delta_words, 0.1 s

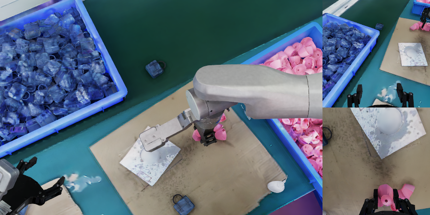R 97 943 256, 1 100 0, -40 0 92, 29. L -251 867 145, 45 58 68, 84 0 -55, 70. Camera 1011, 0 95 32, 100 0 0

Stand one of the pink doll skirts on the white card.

R left 31 up 9 near 9 ccw 2 close 11 L right 0
